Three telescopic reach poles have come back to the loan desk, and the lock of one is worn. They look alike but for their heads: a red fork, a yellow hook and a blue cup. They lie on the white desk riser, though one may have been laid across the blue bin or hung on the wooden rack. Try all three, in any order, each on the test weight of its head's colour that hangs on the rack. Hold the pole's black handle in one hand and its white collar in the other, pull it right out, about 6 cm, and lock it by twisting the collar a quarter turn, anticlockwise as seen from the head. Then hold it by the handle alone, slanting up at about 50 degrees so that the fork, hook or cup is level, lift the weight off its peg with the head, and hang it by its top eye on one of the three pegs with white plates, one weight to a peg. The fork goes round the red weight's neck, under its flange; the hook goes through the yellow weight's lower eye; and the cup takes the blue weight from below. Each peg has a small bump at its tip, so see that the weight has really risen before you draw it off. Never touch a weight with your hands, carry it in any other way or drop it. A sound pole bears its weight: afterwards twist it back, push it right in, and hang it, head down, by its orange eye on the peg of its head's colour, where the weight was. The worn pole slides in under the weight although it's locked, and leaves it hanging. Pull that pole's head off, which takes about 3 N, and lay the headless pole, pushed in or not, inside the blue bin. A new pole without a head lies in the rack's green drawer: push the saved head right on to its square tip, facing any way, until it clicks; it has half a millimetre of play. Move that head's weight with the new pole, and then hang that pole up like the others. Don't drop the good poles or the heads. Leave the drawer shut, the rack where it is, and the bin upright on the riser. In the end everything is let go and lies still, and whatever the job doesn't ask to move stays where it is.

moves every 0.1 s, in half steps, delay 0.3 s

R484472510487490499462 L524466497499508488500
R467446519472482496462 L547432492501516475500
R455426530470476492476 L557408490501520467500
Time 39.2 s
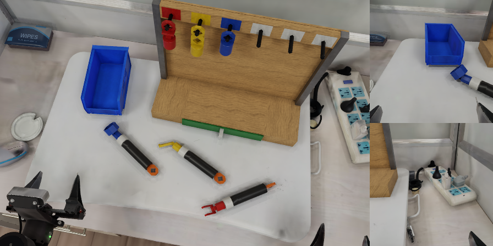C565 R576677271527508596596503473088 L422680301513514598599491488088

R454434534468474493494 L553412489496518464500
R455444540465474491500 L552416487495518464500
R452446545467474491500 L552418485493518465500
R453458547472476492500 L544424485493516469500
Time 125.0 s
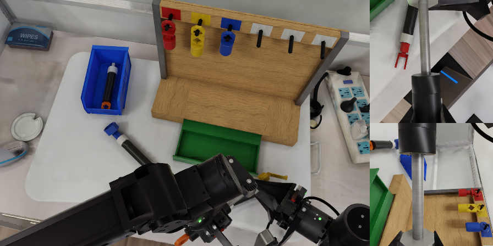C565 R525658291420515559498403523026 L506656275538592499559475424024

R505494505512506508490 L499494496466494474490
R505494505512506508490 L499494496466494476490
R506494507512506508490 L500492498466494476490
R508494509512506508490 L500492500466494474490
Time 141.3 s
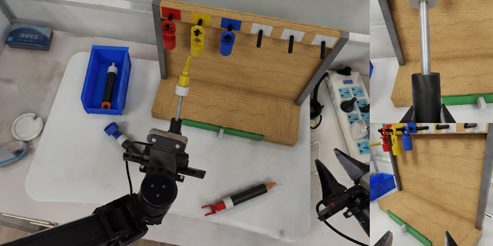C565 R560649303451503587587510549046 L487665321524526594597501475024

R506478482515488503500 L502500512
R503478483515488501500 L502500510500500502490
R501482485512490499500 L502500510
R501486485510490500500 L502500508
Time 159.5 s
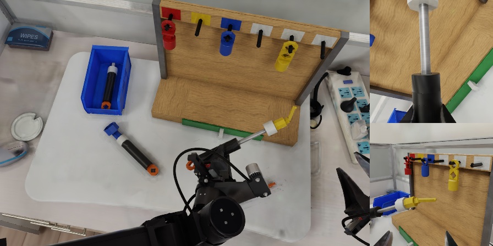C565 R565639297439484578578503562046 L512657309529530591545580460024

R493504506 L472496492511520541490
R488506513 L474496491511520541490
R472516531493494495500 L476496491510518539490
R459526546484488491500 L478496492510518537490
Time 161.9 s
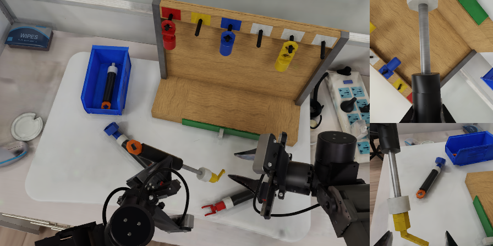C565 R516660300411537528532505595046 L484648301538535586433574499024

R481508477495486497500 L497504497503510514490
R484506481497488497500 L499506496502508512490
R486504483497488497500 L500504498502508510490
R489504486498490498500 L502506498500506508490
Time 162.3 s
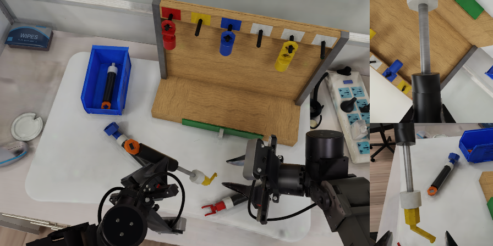C565 R513661297411541520525505597046 L482647300539536585427569504024

R489504486498494500500 L502506498499504506490
R487502486 L502504498
R489502488
R494498491 L504502499
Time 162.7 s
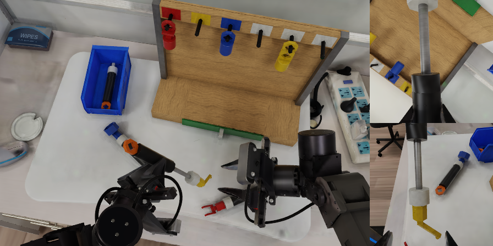C565 R510662294411544515519506598046 L481647300539536584424564508024

R497498495 L504504499
R497500495 L506504499
R497500495 L506502499
R497498495 L504502501
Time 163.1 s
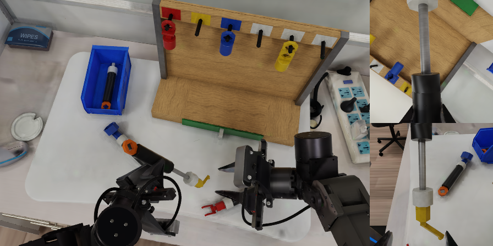C565 R509662293411544514518505598046 L481647300539537584423563508024

R497498497
hold
hold
hold
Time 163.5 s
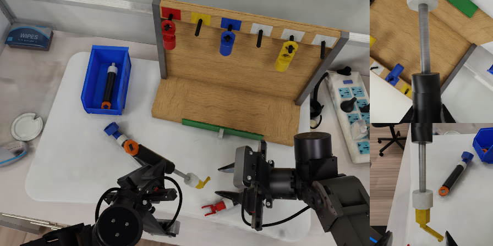C565 R509662293411544514518506598046 L481648300540538584423563509024

hold
hold
R484510503498500500507
R469522509498498500507
R460526515
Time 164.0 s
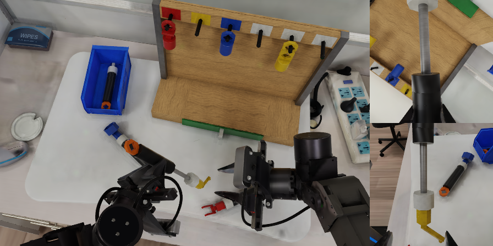C565 R509662293411543513518506598046 L481648300540538584423563509024

R461526518
R477516515
R483516514
R482518512
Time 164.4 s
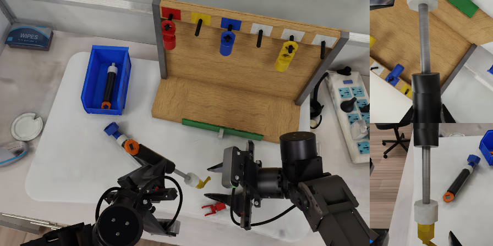C565 R503664293410542511515507599053 L481648300540538584423563509024

R478518511
R484514512
R488512511
R490514510
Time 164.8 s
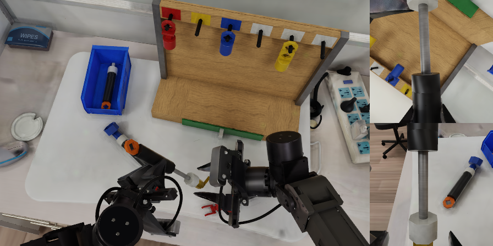C565 R498667294410542511515507599053 L481648300540538584423563509024

R488514509
R492512510
R496506509504502499500
R497500507
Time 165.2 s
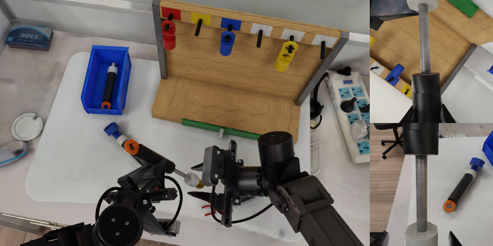C565 R495668295410542511515507599053 L481648300540537584423563509024

R499500506504502499460
R499502506502502498460
R501502506502502498461
R501500504502502500475
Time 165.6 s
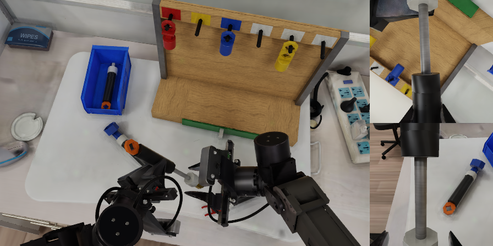C565 R494669295410542511515507599046 L481648300540537584423563509024

R500500502502502500475
R501500504502502500475
hold
hold
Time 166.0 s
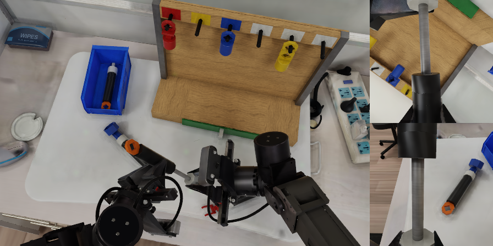C565 R494669295410542512516506599026 L481648300540538583423563509024

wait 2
R500498502496494501490 L500500500510512498490
R502494500492488502490 L500500500522524495490
R501494496489484504490 L505498497527534494490
R500494492485484507490 L507498496528536496490
R500494492485484507490 L507498496528536496490
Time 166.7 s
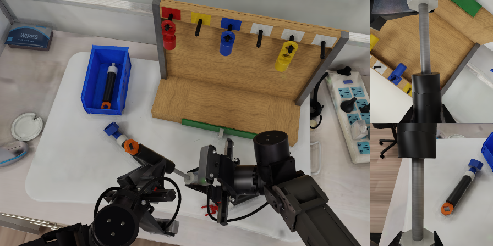C565 R493669296410543510514506599026 L481648300544534583424564514024

R500494492485482507490 L509498494530538496490
R500494492485482507490 L509498494530538496490
R500494490486482509490 L509498492530538496490
R500494490486484509490 L508498490532538495490
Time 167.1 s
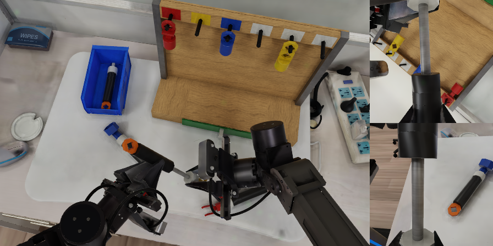C565 R493669296409542500506513599026 L481648300561518577433562539024

R500492490486484509490 L508496490532538495490
R500492490486484509490 L510494488532538495490
R499492488484482510490 L508496488532538495490
R499492488484482510490 L506496489531538493490
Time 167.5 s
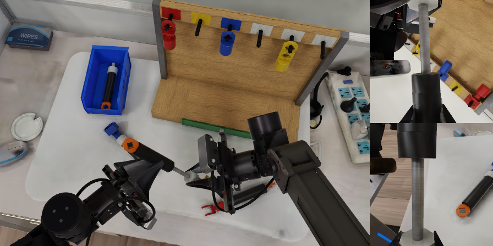C565 R493669296409541489498520598026 L481648301577503564446556563024

R499492488484484510490 L507494484531538493490
R500492490486484509490 L505494485531538493490
R500490490486484509490 L503494485531538493490
R482474492490490508490 L503494485522526495490
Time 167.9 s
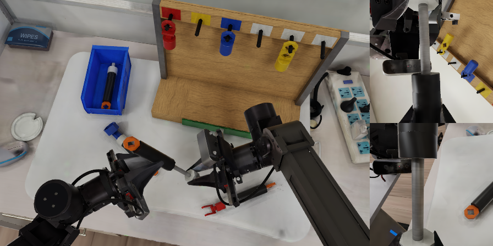C565 R494669296410538478489528595026 L481648301589490545464545581024

R468458494493496508490 L503492485510514498490
R471462496495498507490 L503496487504506499490
R473468498493498508490 L504500489
R473468500493500508490 L502500491
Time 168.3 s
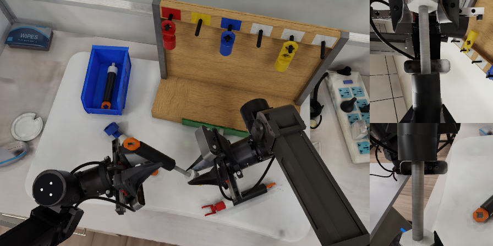C565 R493667296412536470481532593026 L481647300594481528480533592024

R471468500495500507490 L502500491
R477474499495500507490 L502500491
R479480498495498507490 L503500493
R481482498495498505490 L503500493
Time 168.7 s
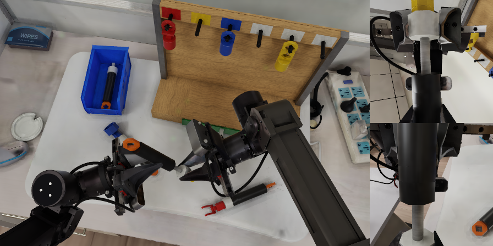C565 R489662297412536470481532593026 L481647300594481527480533592024

R481484498495498505490 L501500496
R482486500495498505490 L501500496
R482488500495498503490 L501500496
R484488499495500503490
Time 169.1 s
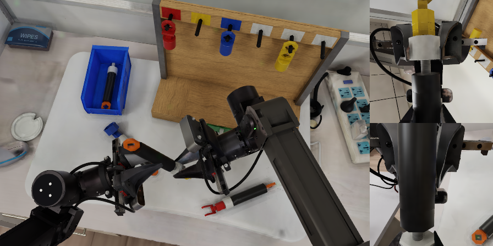C565 R486659297412535470481532593026 L481647300594481527480533592024

R487494499
R489496498495498505490 L503500495
R491496498497498505490 L503500493
R491496496495498505490 L503502493
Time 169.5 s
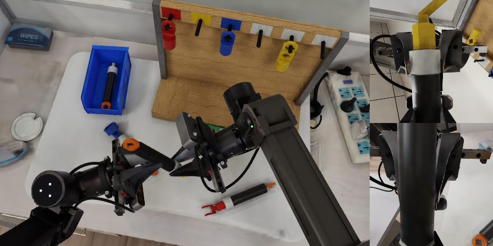C565 R484657297412536470481533593026 L481647300594481527480534592024

R491498496495498505490 L505502493
R491498496495498505490 L505502493
R491498496495498505490 L503502493
R491496496495498505490 L505502493
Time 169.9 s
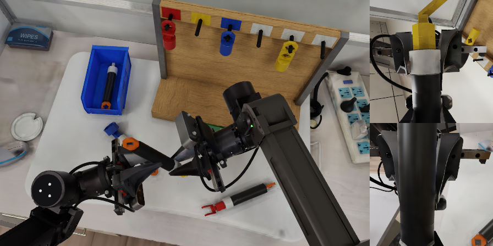C565 R484656298412536470481533593026 L481646300594480528480534592024

R491498496495498505490 L505502493
R491498496495498505490 L503502493
R491498496497498505490 L505502493503504503521
R491498496497498505490 L505502493503504503521
R491498496495498505490 L503504495502504502516
R498496498495500505490 L498506509
R502496500 L496504509
R502494500 L496504509
R502494500 L498504509
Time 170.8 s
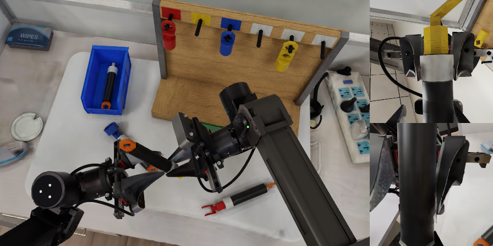C565 R483657297412534468480534592026 L482646298595480523484532593043

R502498500508510498490 L499502506487486505500
R502500502518522496490 L502500508477474507500
R500496508527528494490 L500504510471466508500
R497494515529530494490 L499512513467464509500
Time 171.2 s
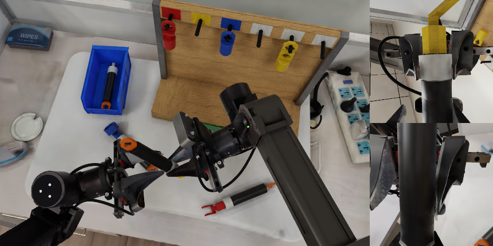C565 R483657297411533469481535592026 L482646298595481525483533593043

R497500517527530492490 L495510513469464509500
R498502519527532492490 L495508513469464509500
R497498517529532494490 L495508513469464507500
R498496519529534494490 L494508511469464507500
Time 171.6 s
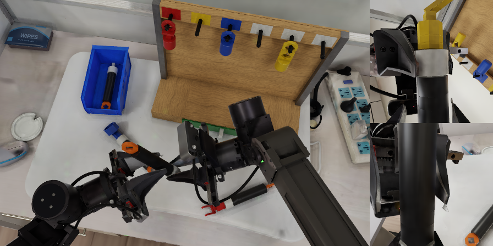C565 R484657296409538487496523597026 L482645298589490544464545582043

R498494521529534494490 L492506512469464507500
R500494520529534494490 L490506512469462507500
R502494520529534494490 L490506510469462507500
R503492522530534496490 L490506508469464507500
